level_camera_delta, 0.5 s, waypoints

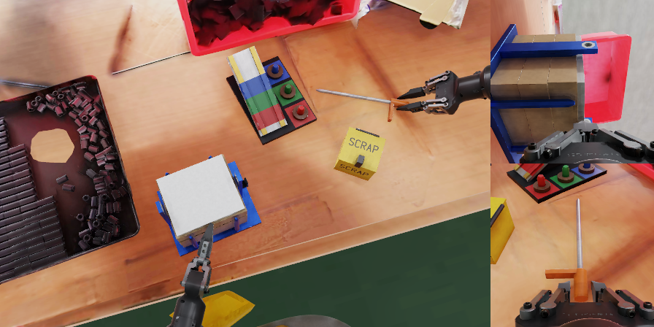R 352 823 455, -69 71 15, 20 0 98, 25. L -62 727 152, 21 1 98, 1 -100 1, 1. Camera 837, 0 94 35, 100 0 0

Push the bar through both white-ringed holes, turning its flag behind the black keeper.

R500472498504496502475 L505498476506504509501
